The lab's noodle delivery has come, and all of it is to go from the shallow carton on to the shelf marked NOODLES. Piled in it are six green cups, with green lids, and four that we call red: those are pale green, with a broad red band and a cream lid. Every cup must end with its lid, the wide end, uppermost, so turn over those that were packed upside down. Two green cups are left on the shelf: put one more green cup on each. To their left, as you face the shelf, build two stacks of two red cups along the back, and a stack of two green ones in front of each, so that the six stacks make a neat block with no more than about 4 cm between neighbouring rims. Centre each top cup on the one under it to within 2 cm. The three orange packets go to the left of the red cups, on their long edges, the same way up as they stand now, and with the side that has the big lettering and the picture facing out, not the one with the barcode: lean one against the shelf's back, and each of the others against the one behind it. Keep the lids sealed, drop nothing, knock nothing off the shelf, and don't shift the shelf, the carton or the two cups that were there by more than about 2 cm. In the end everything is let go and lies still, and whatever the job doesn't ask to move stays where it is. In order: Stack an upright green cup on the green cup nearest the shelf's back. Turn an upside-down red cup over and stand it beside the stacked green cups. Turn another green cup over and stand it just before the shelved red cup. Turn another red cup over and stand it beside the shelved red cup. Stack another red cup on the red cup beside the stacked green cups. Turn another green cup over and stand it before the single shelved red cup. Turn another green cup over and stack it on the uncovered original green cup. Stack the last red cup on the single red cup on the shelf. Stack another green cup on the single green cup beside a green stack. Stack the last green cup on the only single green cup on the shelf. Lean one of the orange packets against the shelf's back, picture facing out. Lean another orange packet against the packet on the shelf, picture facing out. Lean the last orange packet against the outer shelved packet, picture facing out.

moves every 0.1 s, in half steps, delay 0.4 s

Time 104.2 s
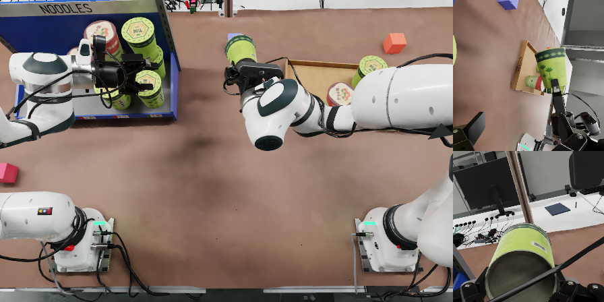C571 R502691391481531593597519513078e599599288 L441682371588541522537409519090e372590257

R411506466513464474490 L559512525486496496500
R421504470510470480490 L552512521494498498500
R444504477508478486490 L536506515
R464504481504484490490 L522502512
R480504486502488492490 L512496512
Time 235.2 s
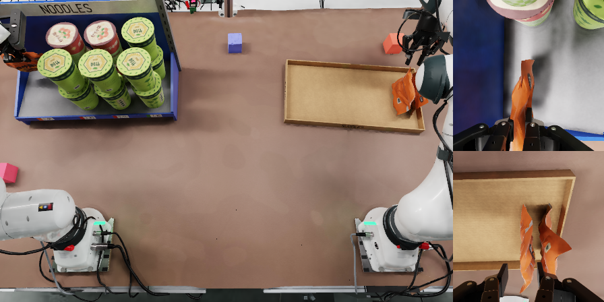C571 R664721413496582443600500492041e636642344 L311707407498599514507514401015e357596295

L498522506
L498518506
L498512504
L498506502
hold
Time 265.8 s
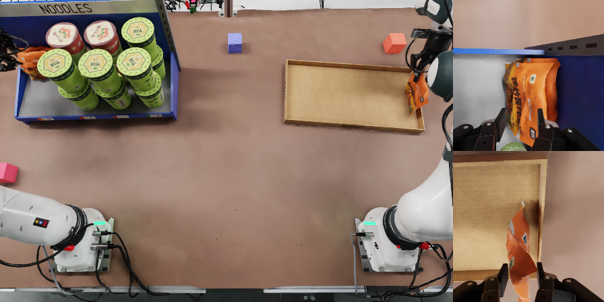C571 R677734403496582443600499491040e639635341 L307702405498591541498458591042e358592284

L513482458
L513482458
L515482458
L517486460
L517492462
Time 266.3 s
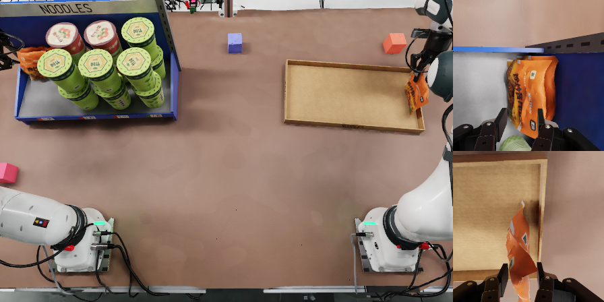C571 R677734403496582443600499491040e639635341 L308698403498591541498458591042e356591279

L517498464
L517500466
L517502468
L517502468
L515500472
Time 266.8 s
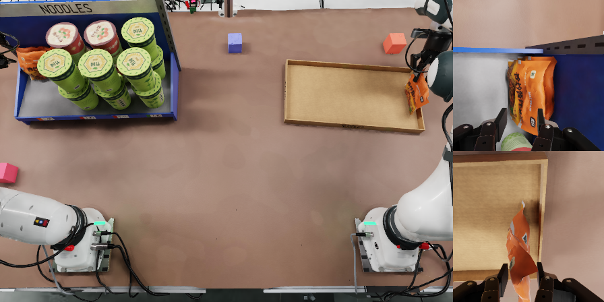C571 R677734403496582443600499491040e639635341 L308695401498591542497458591042e356591275

L510496480
L506494488
L502496496
hold
L496502506
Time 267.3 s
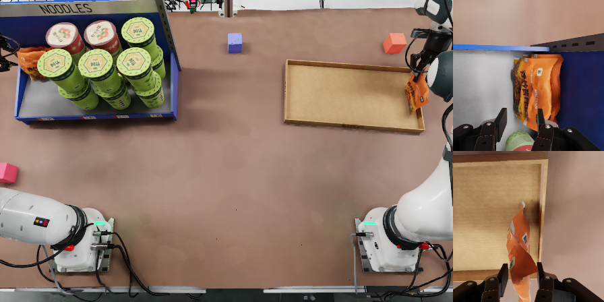C571 R677734403496582443600499491040e639635341 L309696398499591540497460591042e355591273

L496504506
L494504506
L494504506
L494504506
L494504506
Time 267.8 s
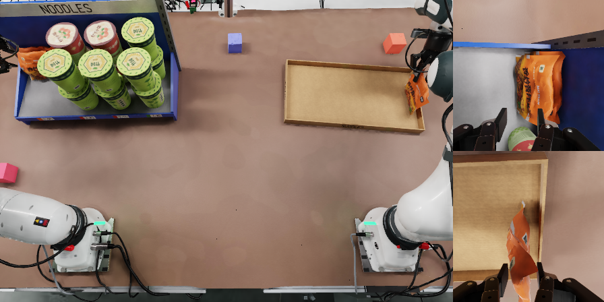C571 R677734403496582443600499491040e639635341 L310695396500591541497459591042e354590269

L494504506
L494502506
L494500506
L496498506
L496498504
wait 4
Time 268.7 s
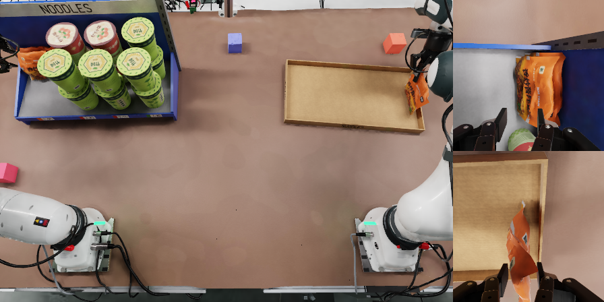C571 R677734403496582443600499491040e639635341 L310695397499591541497459591042e355590271

R500500500502500502460
R500498500502500502460
R500498500502500502461
R500498500502500502477
R500498500502500502486
R500498500502500502486
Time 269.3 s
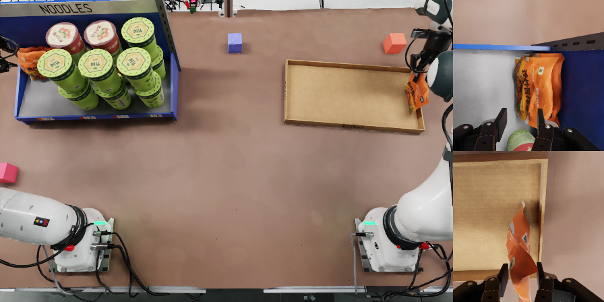C571 R677734403496582443600499491032e639635341 L310695397499591541497459591042e355590271

R500484500502500502486 L508482500
R500470502 L514466498
R500446502 L526442499498500498500
R498428500 L536424495496502498500
R492410496 L556406491496502498500
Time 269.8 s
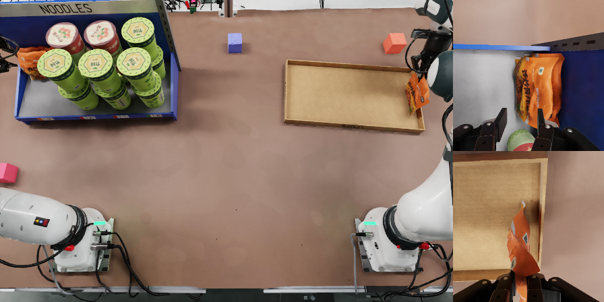C571 R677734403495582443600499491015e639634341 L310695397499591541497459591042e355590271

R488400496 L570398489496502500500
R466410497498502498490 L596404486494502500500
R446424497496506498490 L614412484494502500500
R406442496496514496490 L630428485492502500500
R370454493496520496490 L638440485490502500500
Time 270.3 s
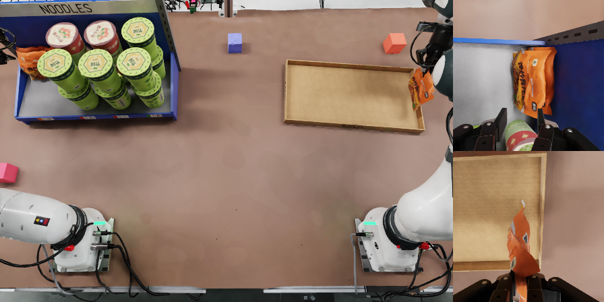C571 R676724403494583444600501490015e638630338 L315686398499592538496462592042e355590267

R340460489496526498490 L642456485490502502508
R322458482496532498490 L646468487490502502508
R316460480496536500490 L648478489490502502508
R316462478496540500490 L650484489488502502500
R318468478498542500490 L648490489488502502500
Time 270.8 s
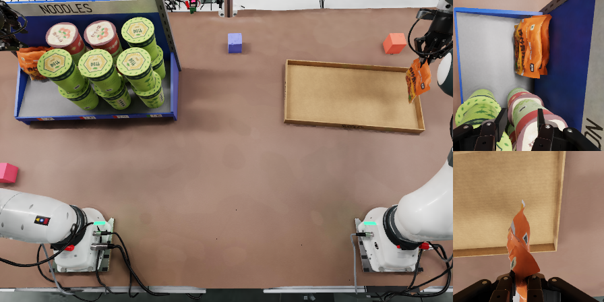C571 R662711403490583445599501483015e635623334 L337672397500594533496467594042e357590259

R320476480500544500490 L648492491488500502500
R320484482500546498490 L646498497488500504500
R318488480500548498490 L648504501486502504500
R318490482500548500490 L650508505486502502500
R318492482500550500490 L652510507486502502500
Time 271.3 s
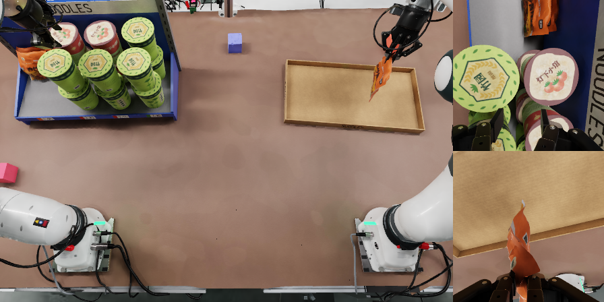C571 R626705401477582447592500461015e626615327 L367668395501596527496473596050e360590259

R320492484500550500490 L654512507486502500500
R322494484498550500490 L658512505486502500500
R322494486498550500490 L660514505484500498500
R322494488500550500490 L662516503484500498500
R322494490500550500490 L664518503484500496500
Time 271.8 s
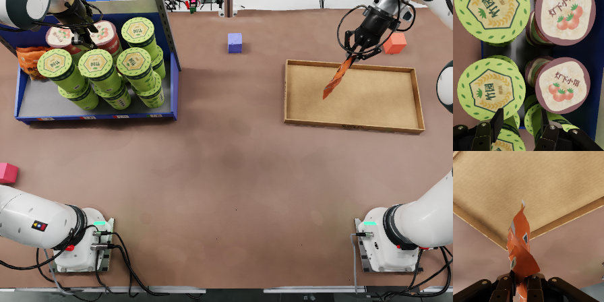C571 R594703399465582455579500438015e620608319 L392669394500598521497479598050e364589264

R322494490500550500490 L666520503484502496500
R322492490500548500490 L668524501484502494500
R322492492500548502490 L668526501484500494500
R322492494498546502490 L668528499484500494500
R322492496498544502490 L666528499484500496500
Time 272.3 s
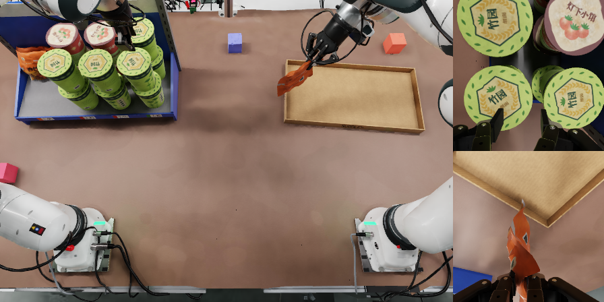C571 R558704397453582468556500417015e614603310 L419671393498599514497486599050e371590276

R326494500498540502490 L656526499486500496500
R326496506500536502490 L646522501486500496500
R340504513500532502490 L626522501488502496500
R352508521498526502490e437544531 L608522502490502496500
R371510527498522502490e441548537 L584530500492500496500e535540551
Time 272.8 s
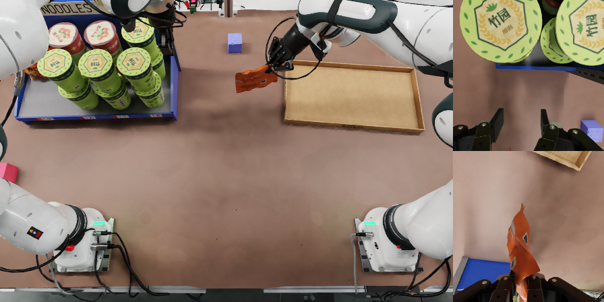C571 R520703393446583485526500404015e606602304 L450677393498600507497493600050e382596291

R387512534498518502490 L566538499492500496500e527534543
R407512536500512500490 L542540499
R419512536502510498490 L524542502
R441512535502506498490 L514528504
R459512531 L514514504
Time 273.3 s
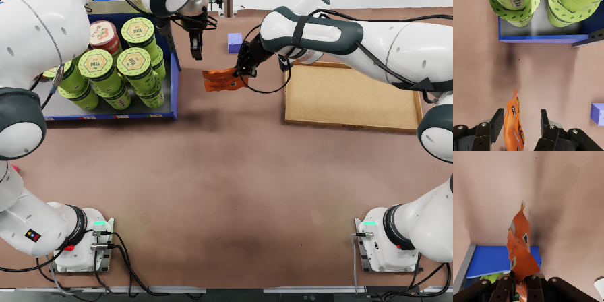C571 R494701389443582495508499400015e599605303 L470682393500600502497498600050e392603301

R473512529 L512504502
R481510530 L512498502
R481510528 L512498502
R483510528 L512498500
R483508526 L510498500
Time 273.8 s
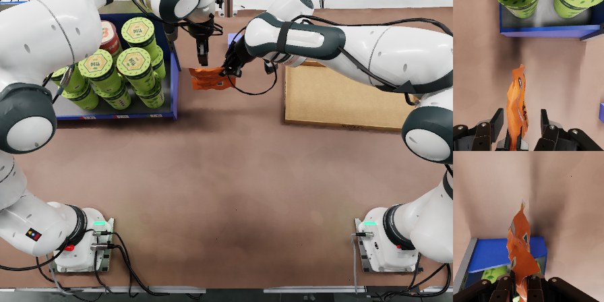C571 R484701389442581497503498400015e594608305 L473689393500600499496501600050e394606305

R486504522 L506500502
R490496518
R494492510
R500490502
R502492496
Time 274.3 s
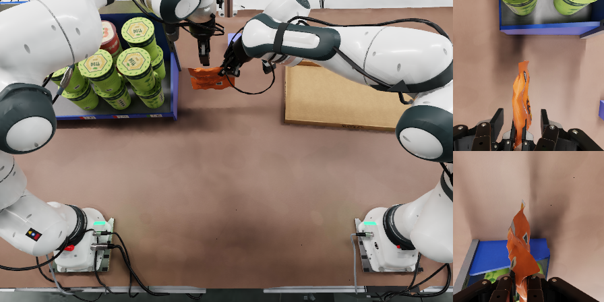C571 R484703391443582497503499400015e593609306 L474688393501600499497501600050e394606305

R504496492
R504498490
R504498490
R504498492
R506496494
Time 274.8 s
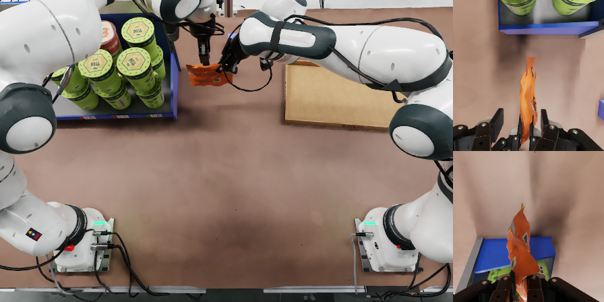C571 R482703394442582499502500400015e591611308 L474688393501600499497501600050e394606305

R506496496
R506496496
R506496494
R504496494
R504498494
R504498494
R504500496
hold
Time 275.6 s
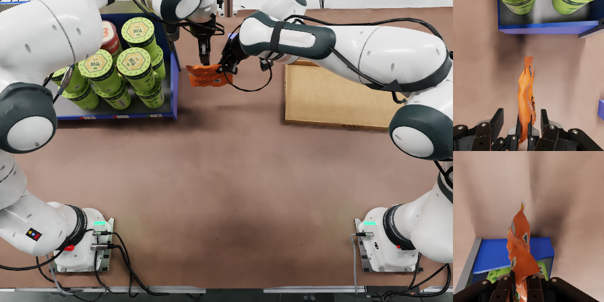C571 R482703394443582498503500400015e591611307 L474688393501600499497501600050e394606305

hold
hold
hold
hold
L500518500
